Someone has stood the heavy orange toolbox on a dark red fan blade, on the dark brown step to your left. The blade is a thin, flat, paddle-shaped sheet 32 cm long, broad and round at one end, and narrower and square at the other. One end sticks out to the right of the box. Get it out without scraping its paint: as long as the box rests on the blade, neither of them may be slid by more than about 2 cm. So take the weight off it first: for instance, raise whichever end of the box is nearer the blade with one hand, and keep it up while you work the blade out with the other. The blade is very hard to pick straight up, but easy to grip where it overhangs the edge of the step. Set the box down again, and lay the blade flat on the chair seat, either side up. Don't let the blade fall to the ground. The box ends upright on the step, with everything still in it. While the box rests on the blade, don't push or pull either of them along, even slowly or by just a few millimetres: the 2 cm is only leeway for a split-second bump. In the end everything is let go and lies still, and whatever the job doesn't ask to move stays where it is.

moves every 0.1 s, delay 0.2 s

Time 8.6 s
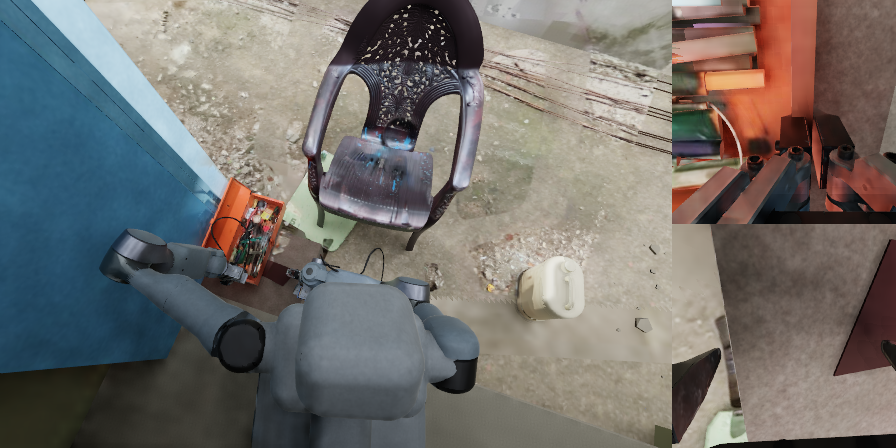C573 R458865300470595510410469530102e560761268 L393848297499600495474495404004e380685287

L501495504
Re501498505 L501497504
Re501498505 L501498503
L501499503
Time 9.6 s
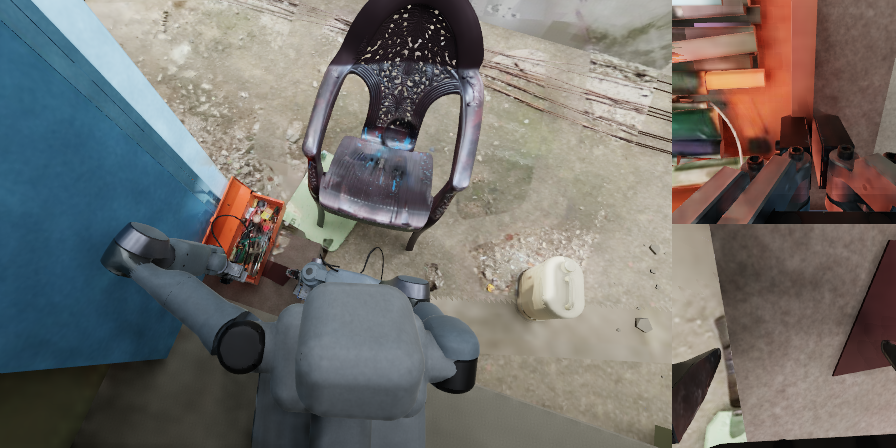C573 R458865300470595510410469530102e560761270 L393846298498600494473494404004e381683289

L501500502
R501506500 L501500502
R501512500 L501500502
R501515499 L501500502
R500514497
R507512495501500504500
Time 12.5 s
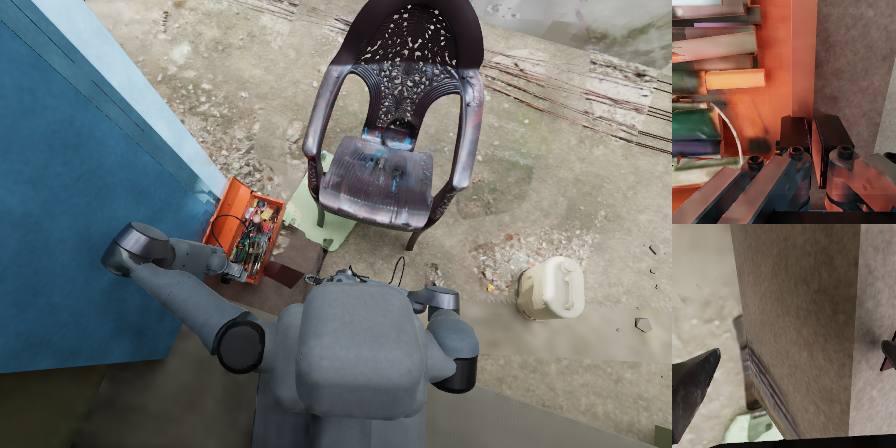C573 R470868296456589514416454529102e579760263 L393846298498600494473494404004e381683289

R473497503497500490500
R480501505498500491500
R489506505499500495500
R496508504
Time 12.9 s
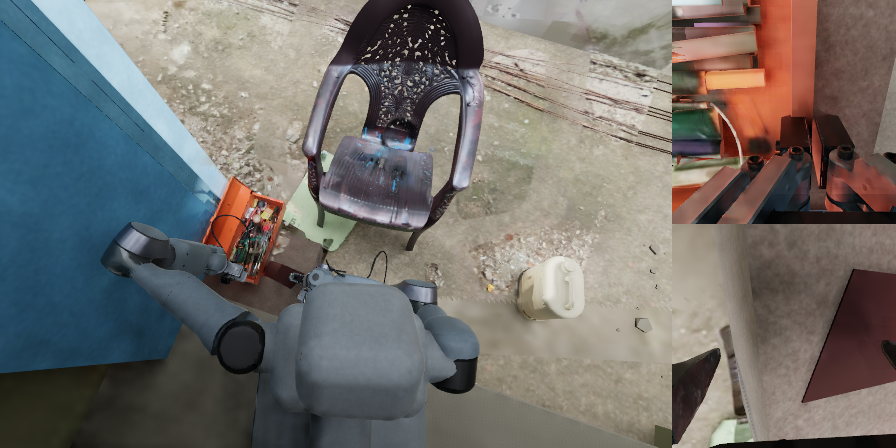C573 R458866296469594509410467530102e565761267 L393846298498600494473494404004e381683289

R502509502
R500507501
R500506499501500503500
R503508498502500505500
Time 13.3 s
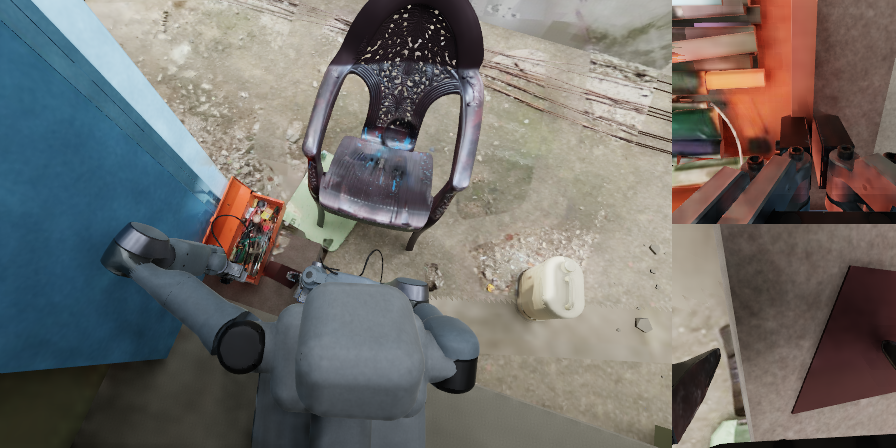C573 R457868298470595509410468530102e561761268 L393846298498600494473494404004e381683289

R512510495503500509500
R518511493503500511500
R523511491504500513500
R524512490504500514500
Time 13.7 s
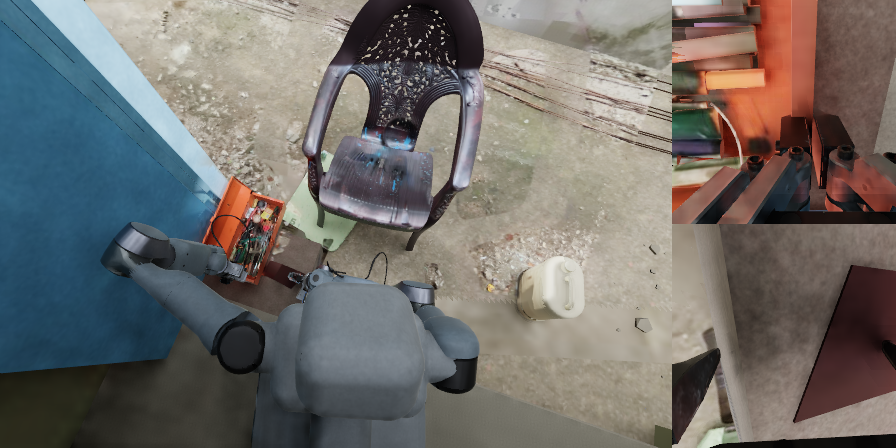C573 R458870298457589514416454529103e568762264 L393846298498600494473494404004e381683289

R525512489504499514500
R525511489504499513500
R518510493502500507500
R515509494501500506500
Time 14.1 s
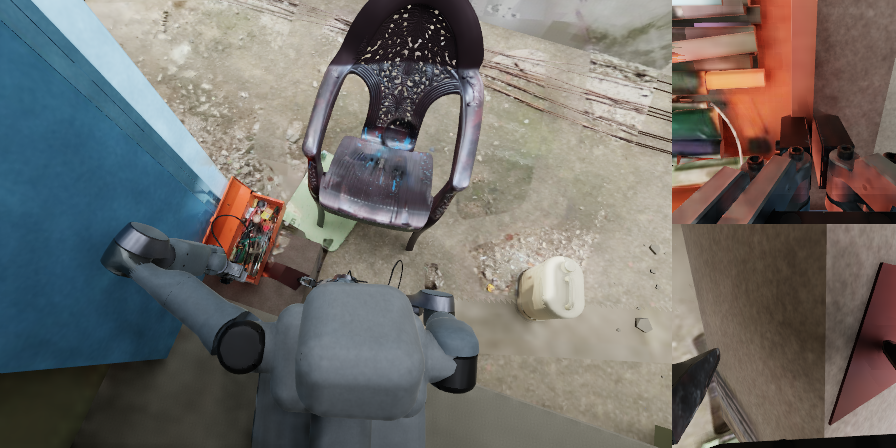C573 R465872295440577520427437524103e580762259 L393846298498600494473494404004e381683289

R515508494502500508500
R518509494502501507500
R513508495501500504500
R511507496501500503500
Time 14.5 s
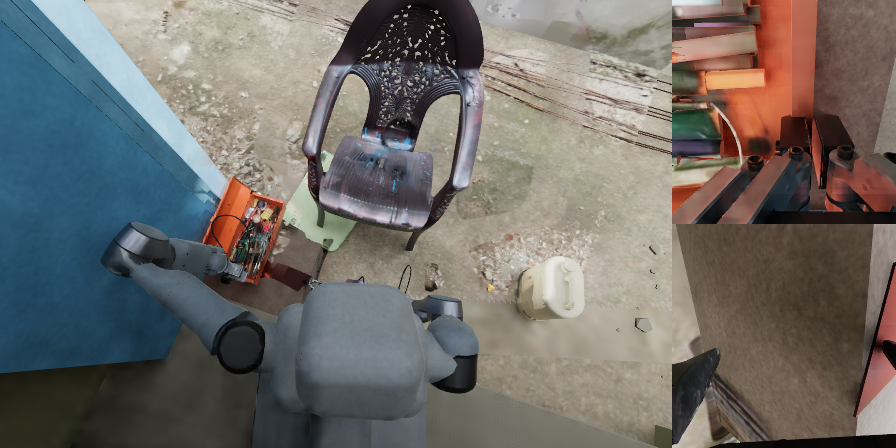C573 R469873294430568523436427522103e585761255 L393846298498600494473494404004e381683289

R512506497502500504500
R513505496502500505500
R513505496501500505500
R511504496501500505500
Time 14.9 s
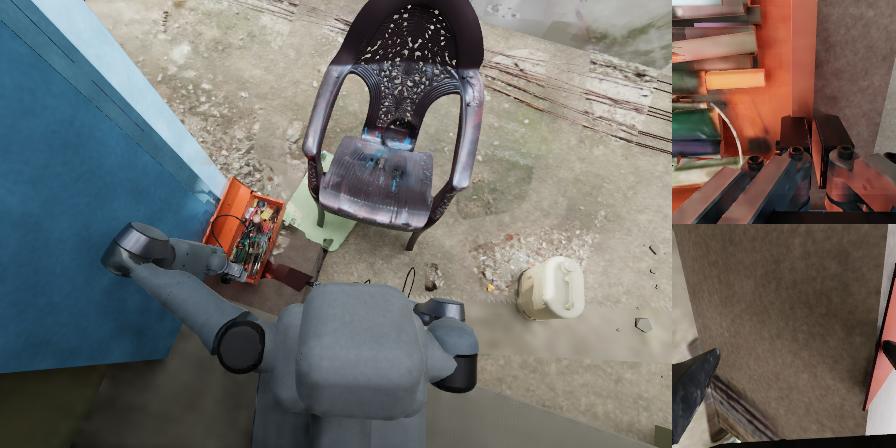C573 R472873292424560525443420519103e587761253 L393846298498600494473494404004e381683289

R507503497
R504503498
hold
hold
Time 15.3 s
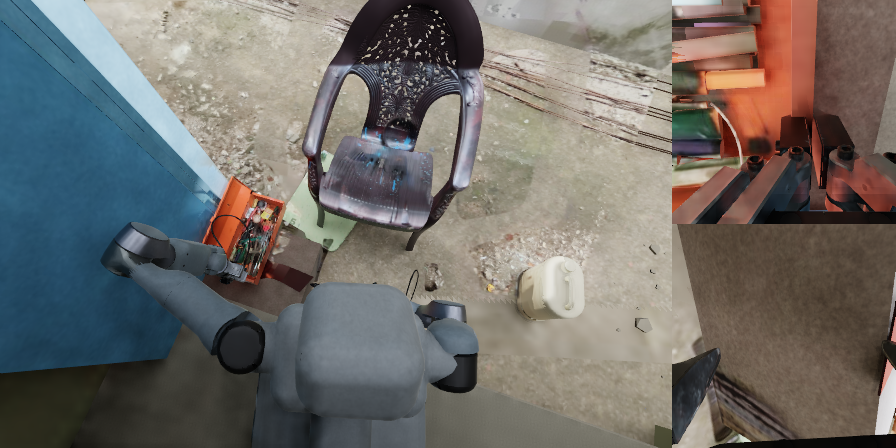C573 R475874291422557526446418518102e588761251 L393846298498600494473494404004e381683289

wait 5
R500494499
R500488498
R490486502499500496500
R479486506498500493500
R467485512498500492500
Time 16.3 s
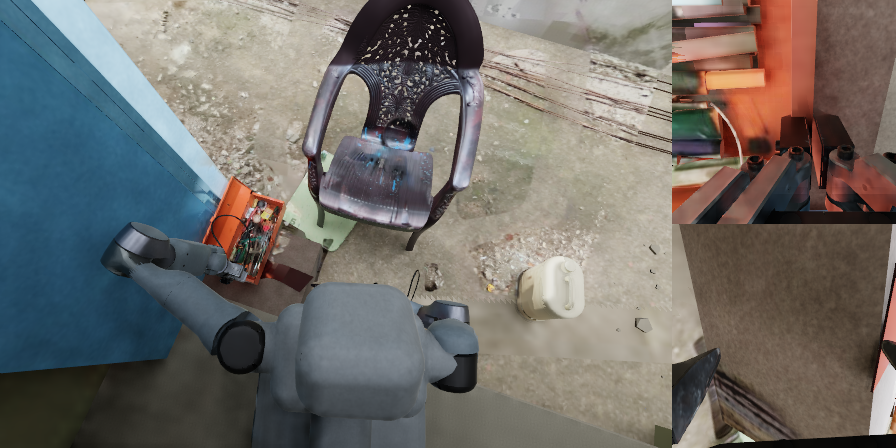C573 R476874290424561525442421520102e588761252 L393846298498600494473494404004e381683289

R464490513497500491500
R467494513497500492500
R472497513498500492500
R485502509499501495500
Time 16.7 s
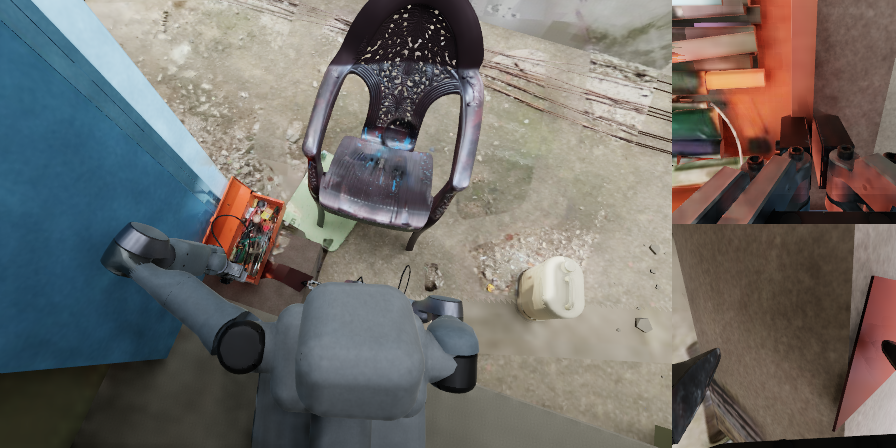C573 R465871293432570521434429522102e584761255 L393846298498600494473494404004e381683289

R493504506
R502508503
R501507502
R501506500501500501500
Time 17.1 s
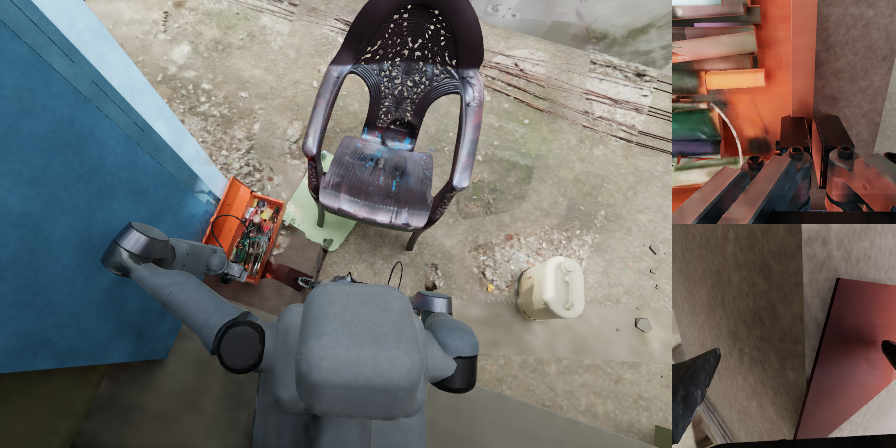C573 R460872296436574521430433524102e577763258 L393846298498600494473494404004e381683289

R505507499501500502500
R512508496501500503500
R518510494501500505500
R523510493501500505500
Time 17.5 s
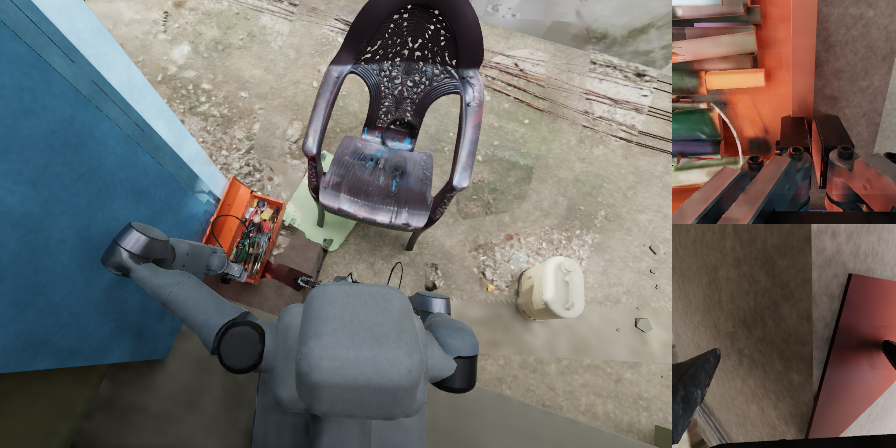C573 R460873296433570522433429522102e578763257 L393846298498600494473494404004e381683289

R526509492501500504500
R520508494
R518508494501500501500
R518507494501500502500
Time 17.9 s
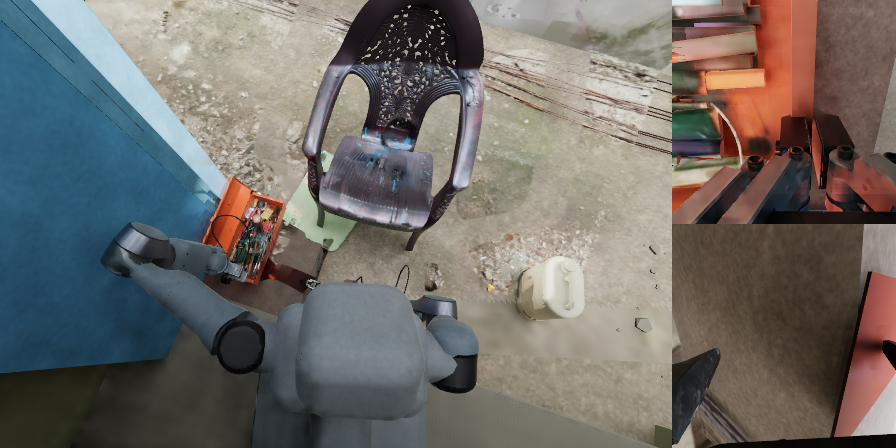C573 R465873294427564524439423520103e582762255 L393846298498600494473494404004e381683289

R520507494500501502500
R514507496
R512506496500500501500
R513505497
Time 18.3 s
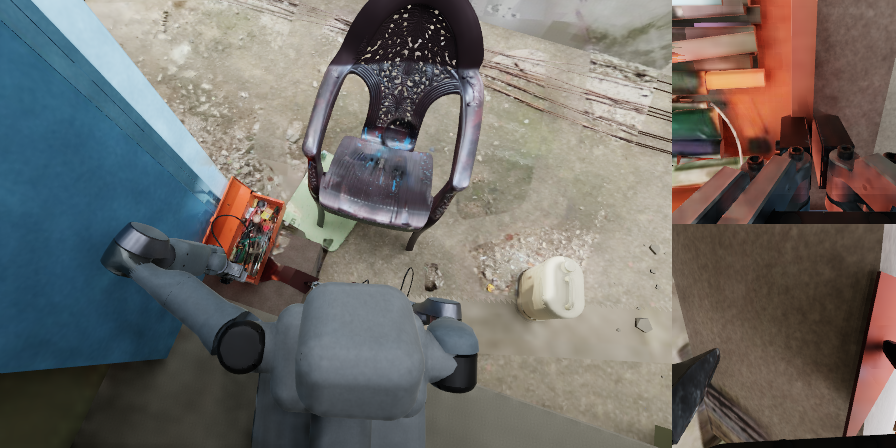C573 R469874293424560525443420519103e584762253 L393846298498600494473494404004e381683289

R514505497501500501500
R513504496
R512503496500501501500
R510503497
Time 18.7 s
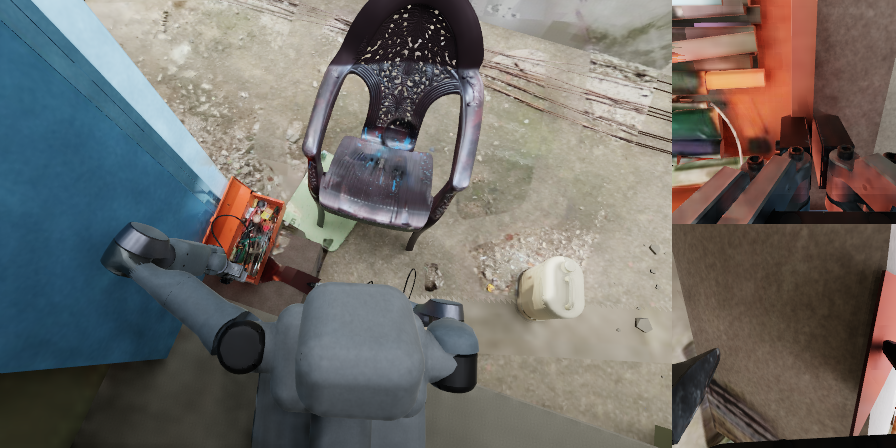C573 R473874292422557525445418518103e586762252 L393846298498600494473494404004e381683289

R506503498
R504503500
R504503500
R504503500
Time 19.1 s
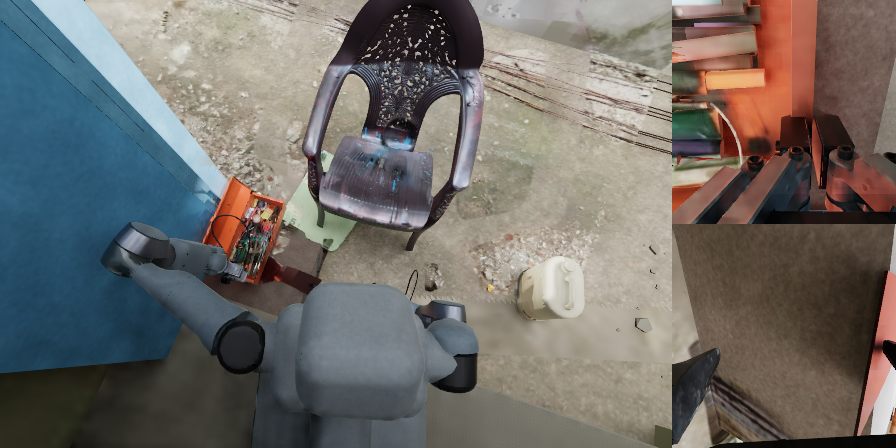C573 R474874291422557526446418518103e587761251 L393846298498600494473494404004e381683289

R504503500
R503503500
R503502500
R503502500
R499493500502500506478
R494483500504500513478
R493482501505500516461
R491485504505500516473
R491489506505500515463
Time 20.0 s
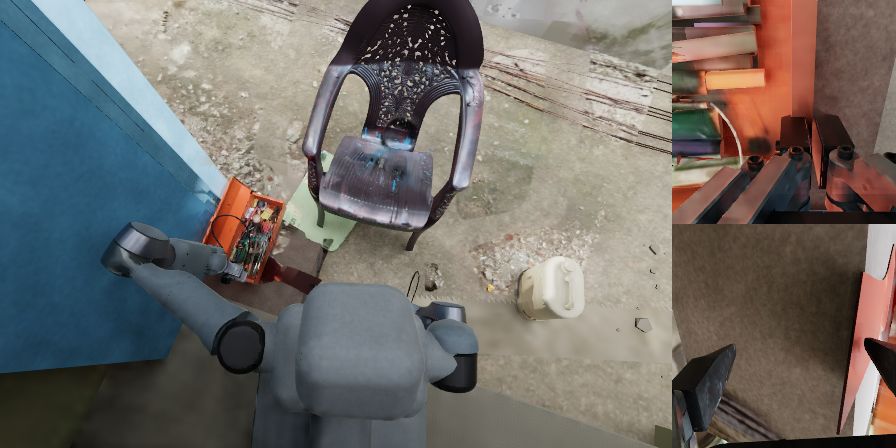C573 R473869291414543528459410514075e584762250 L393846298498600494473494404004e381683289

R493492506505500515476
R495493505504500511469
R498496504503500506480
R497494503502500504466
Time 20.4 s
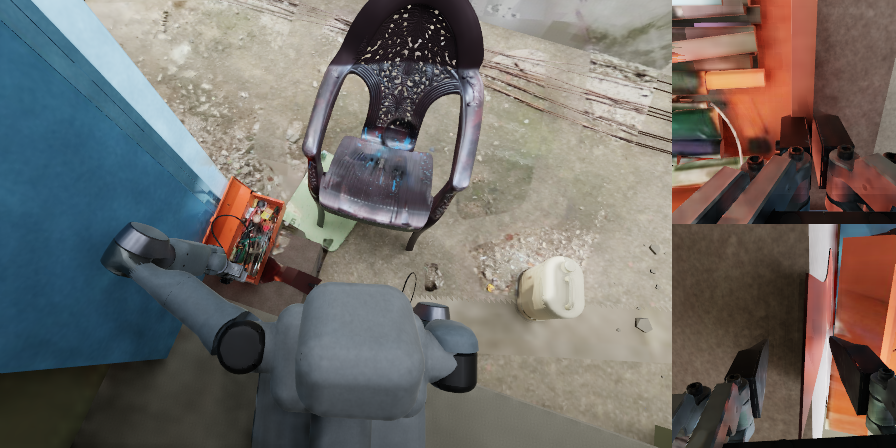C573 R470864293408523530478403508038e575765250 L393846298498600494473494404004e381683289

R493493502500500502475
R494494502500500501487
R498498501500500500493
R507498500500500500493
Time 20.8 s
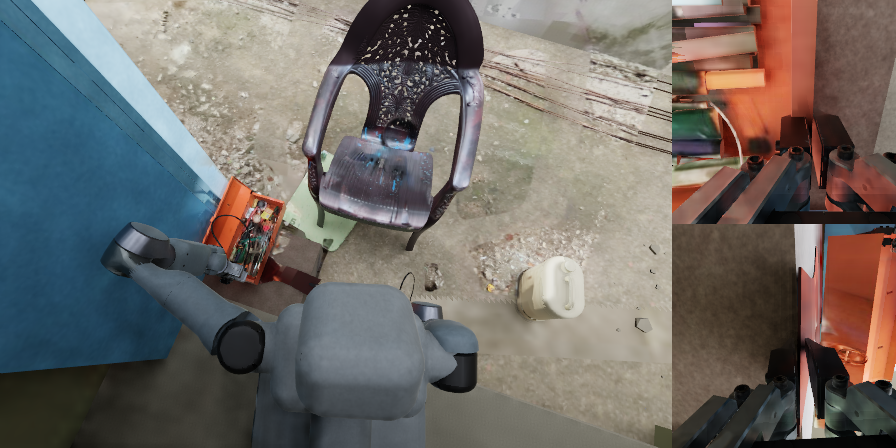C573 R469862293407518531483402506008e571765251 L393846298498600494473494404004e381683289

R515497500500500500493
R527498498
R534498497
R531498497
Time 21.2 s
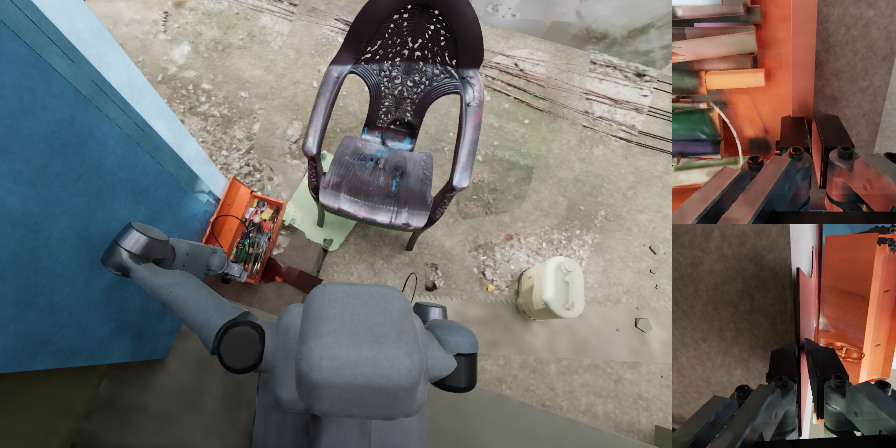C573 R474861293407518531483402506008e577764250 L393846298498600494473494404004e381683289

R530498497
R532496497
R530497497
R528487500501499501494
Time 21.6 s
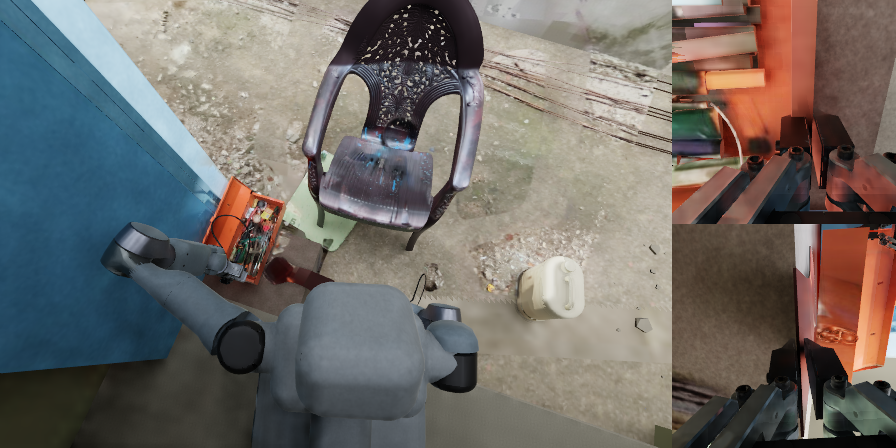C573 R488860292407518531483402506007e587762249 L393846298498600494473494404004e381683289

R528476503502499504494
R524461511502500505495
R514452517502500505500
R502464514502500504500
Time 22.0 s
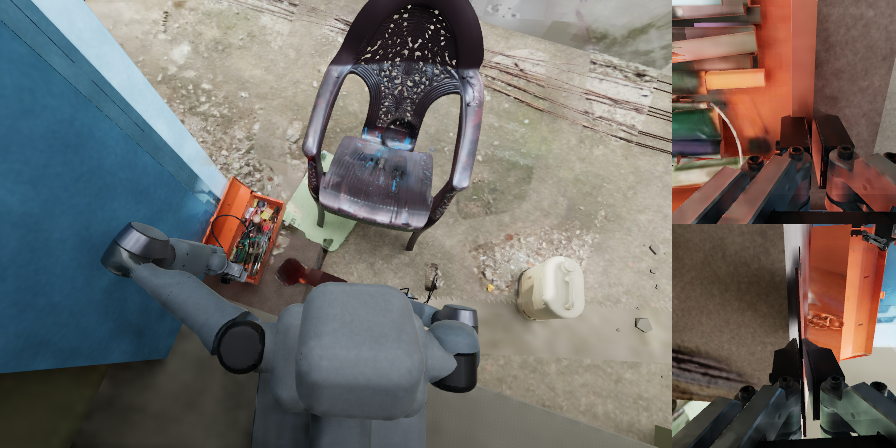C573 R500854291406516531485401505004e596758248 L393846298498600494473494404004e381683289

R494481507501500504500
R492491501
R495494501
R496495501
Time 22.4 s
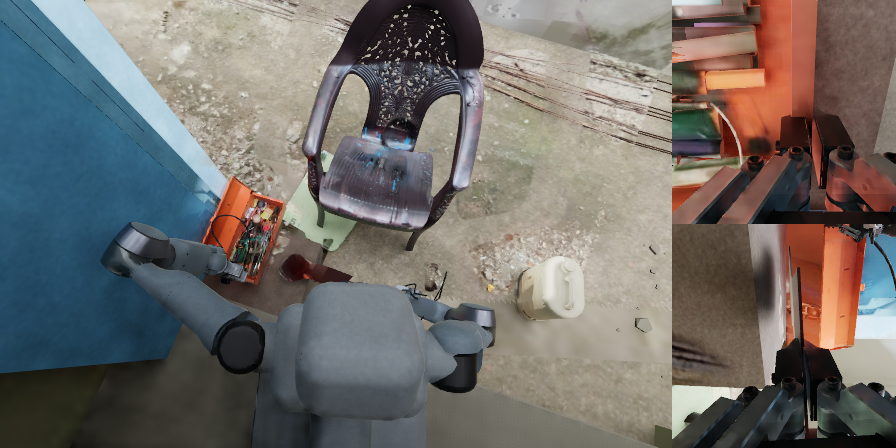C573 R503845295406513531487401504003e605753248 L393846298498600494473494404004e381683289

R495495501
R496495501
R497496501
R499498501
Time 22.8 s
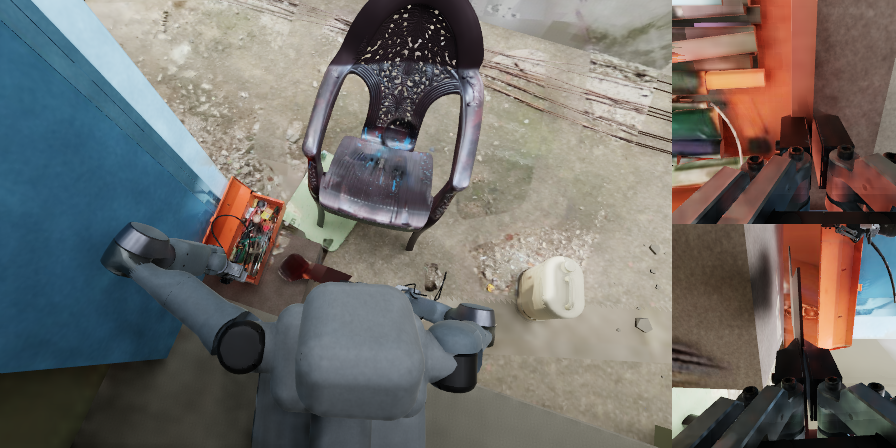C573 R502844295406512531488401504003e605753248 L393846298498600494473494404004e381683289

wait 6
L500500501
L500501501
L500502501
L500503500
L500504500
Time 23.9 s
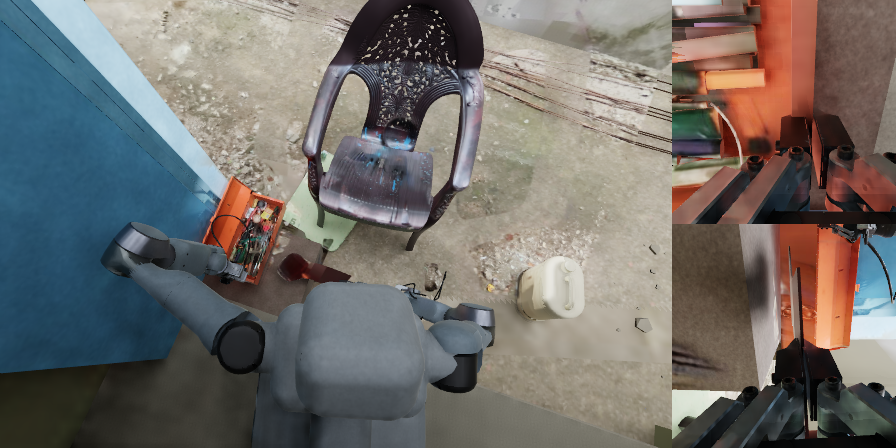C573 R502844295406512531489401504003e605753248 L393846298498600494473494404004e382683289

L500504499501500499497
L500504499502500499497
L500504499e504502506
L501504499501500500531e506502508
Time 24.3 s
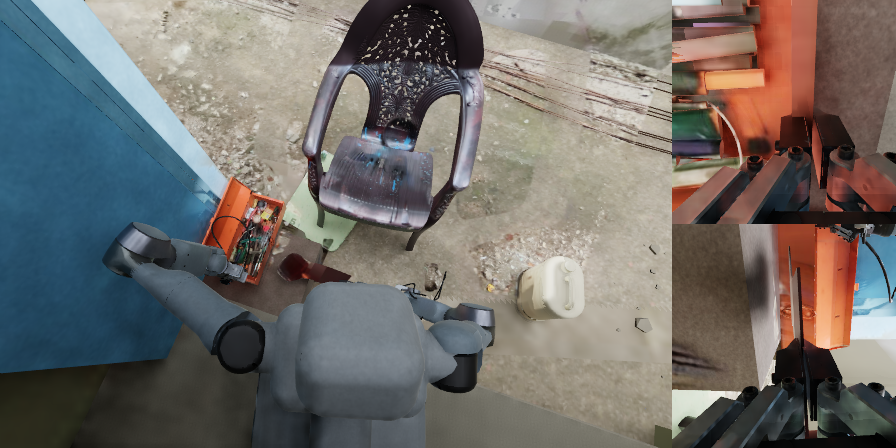C573 R502844295406512531489401504003e605753248 L393848297499600495473495404004e382684290

L500504499501500500531
L499504498501500500523
L498503492499500500507
L498502491
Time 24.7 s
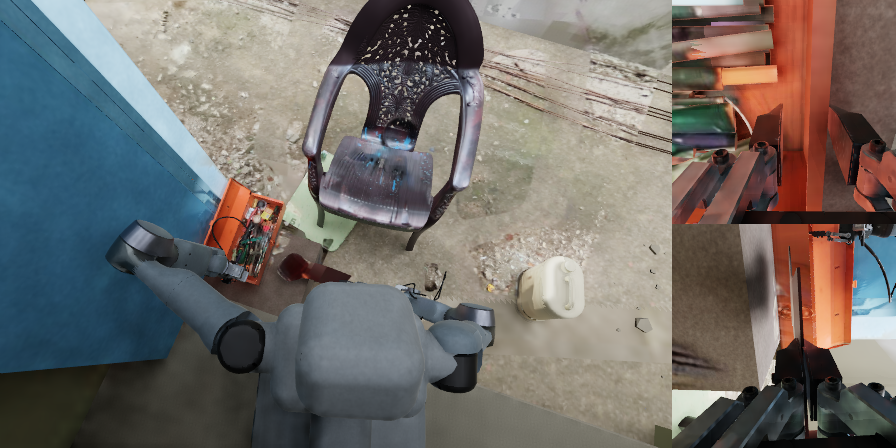C573 R502844295406512531489401504003e605753248 L394848300499600499473498404030e383684291

L498502492e503501504
L498504492e503501504
L498505492
L500500500500500500500
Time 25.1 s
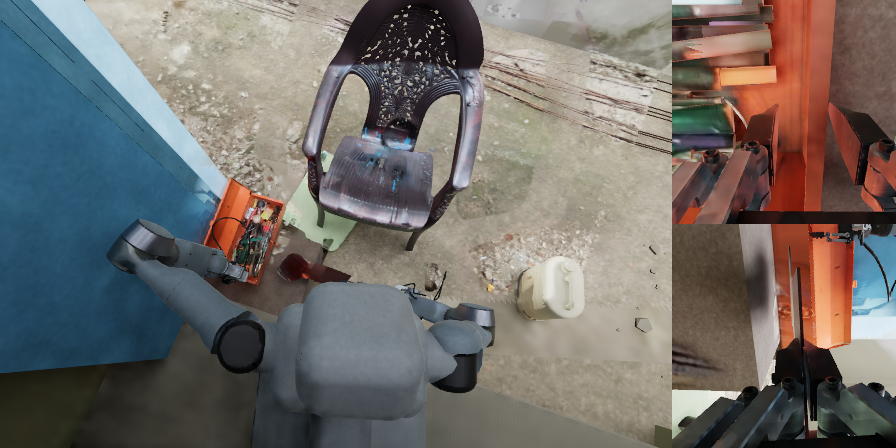C573 R502844295406512531489401504003e605753248 L394849299499600498473498404033e383684292

L500500500
L499501498
L499502494
L499501494
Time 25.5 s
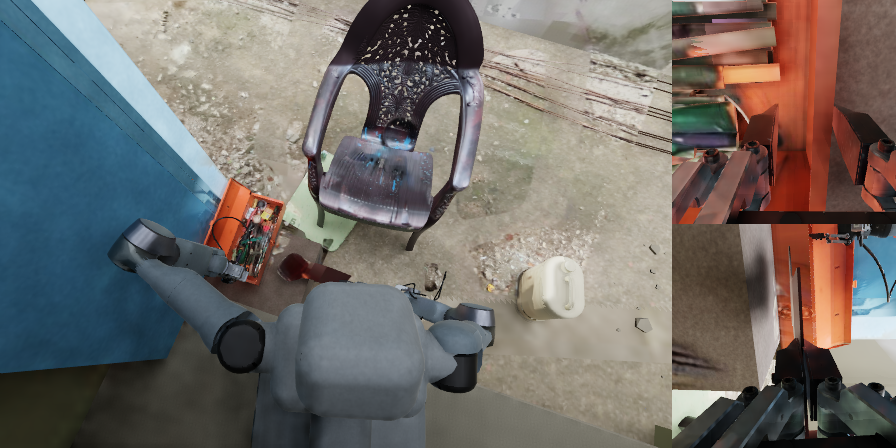C573 R502844295406512531489401504003e605753248 L394849300499600499473499404033e384685292

L499501495
L499501495
L500501494
L499501495
L500501496
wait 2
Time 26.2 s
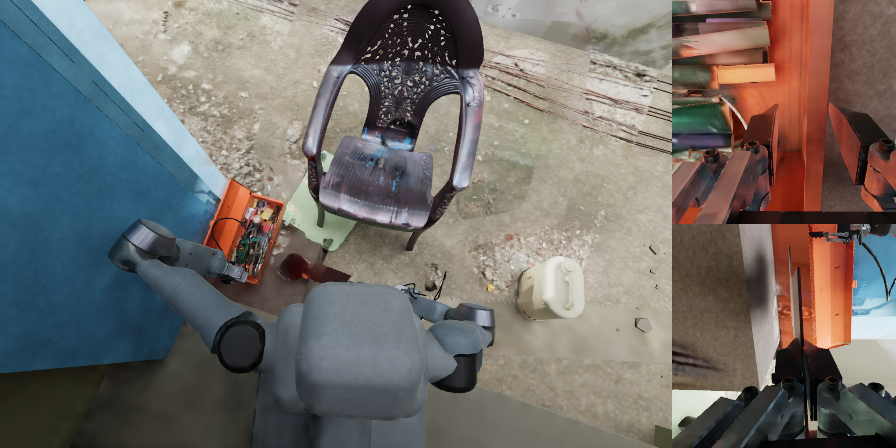C573 R502844295406512531489401504003e605753248 L393849299499600499473498404033e384685292

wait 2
R505486504501500501498 L500495500
R510473508501501502498 L500490500
R514466511502501503498 L500488502
R507476506 L500492502
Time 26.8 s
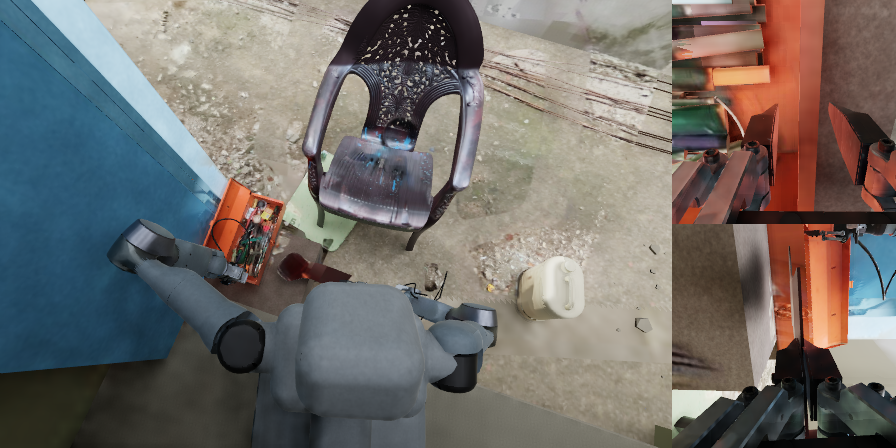C573 R504839297406511532490401503003e608751248 L393848298499600498473498404033e383683291

R512469507501502503498 L500481502
R520457510501505504498 L500469501
R528451512501507503498 L501462504
R527451509501507503498 L502461503
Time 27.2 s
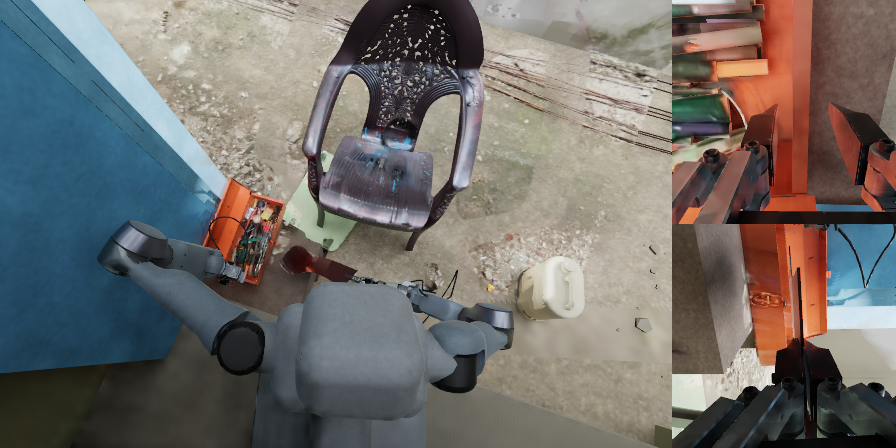C573 R511826301407506536494400502003e618743246 L393840298499600498473498404033e381677288

R523458506501506503498 L502470503
R521465505501506502498 L502479503
R519469504500506501498 L500483502
R512481502500504501498 L500489502
